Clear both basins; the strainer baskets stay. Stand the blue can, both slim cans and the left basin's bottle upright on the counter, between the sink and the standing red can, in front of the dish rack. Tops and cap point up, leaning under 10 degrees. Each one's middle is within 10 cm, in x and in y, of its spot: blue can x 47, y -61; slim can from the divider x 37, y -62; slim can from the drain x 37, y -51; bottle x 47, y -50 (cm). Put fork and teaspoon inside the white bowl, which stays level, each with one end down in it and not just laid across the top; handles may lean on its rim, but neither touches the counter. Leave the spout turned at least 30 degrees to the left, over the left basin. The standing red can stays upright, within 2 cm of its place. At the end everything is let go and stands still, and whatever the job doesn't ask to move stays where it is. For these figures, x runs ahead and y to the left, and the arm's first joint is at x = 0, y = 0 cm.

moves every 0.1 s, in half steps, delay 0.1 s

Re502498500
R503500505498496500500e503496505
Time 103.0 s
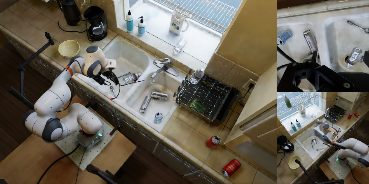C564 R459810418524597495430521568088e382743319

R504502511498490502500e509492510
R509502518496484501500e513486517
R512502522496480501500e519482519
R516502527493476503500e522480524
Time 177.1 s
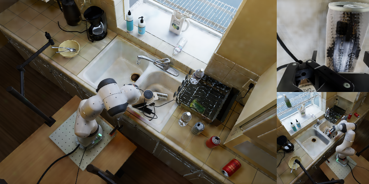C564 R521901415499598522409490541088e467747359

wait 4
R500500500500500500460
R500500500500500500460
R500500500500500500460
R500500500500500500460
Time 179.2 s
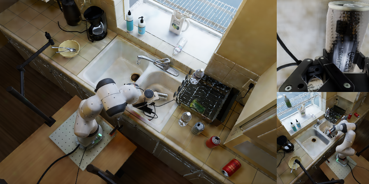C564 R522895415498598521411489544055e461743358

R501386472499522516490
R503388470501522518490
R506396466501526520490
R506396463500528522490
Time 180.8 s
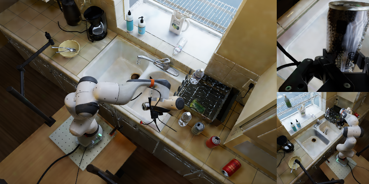C564 R531819376465586537493458591055e438732352

R515426448501528520490
R517424450501528520490
R517426448503530521490
R519428447502530523490
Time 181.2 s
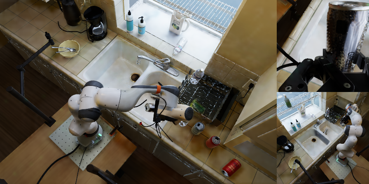C564 R534805364462581545520460590055e445734346

R520430445503528521490
R519426447503528521490
R511454471502516513490
R505482497
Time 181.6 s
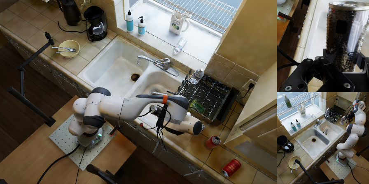C564 R538792353461575553542464583055e451738340

R500502514
R499498508
R498494500
R498496502
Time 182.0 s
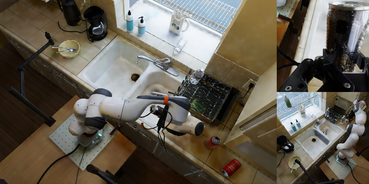C564 R538793354460575552542464584055e452738339

R497496504
R497496504
R497496504
R497496504
R499496504
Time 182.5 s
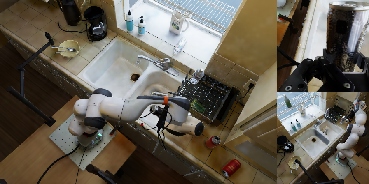C564 R538793354460575552541464584055e452738339

R499498504
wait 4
R510504500502504500490e505504495
R534516494507518505490e521514481
R570534484516536511490e543532461
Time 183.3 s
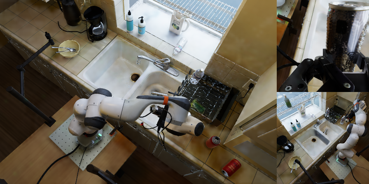C564 R540794354462574555546464581055e454741336

R598550470526550517490e561552439
R619560456530560523490e567568428
R626564442534566528490e566580424
R626570428535568532490e560588425
